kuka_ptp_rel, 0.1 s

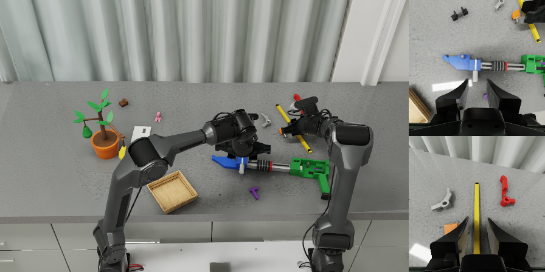R joints -8 103 -55 -80 -19 66, 455 -275 29, 74 23 -63, 30 -95 0, 33. L joints -65 109 -99 17 69 -59, 249 -75 95, 34 -11 -93, -14 -99 6, 32. Camera -653 64 1065, 71 -2 -70, -2 -100 0

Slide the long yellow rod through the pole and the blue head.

R: PTP_REL {A1 0.10, A2 0.15, A3 0.14, A4 0.94, A5 -0.02, A6 -0.92}
R: GRIP(32.3)
L: GRIP(33.5)
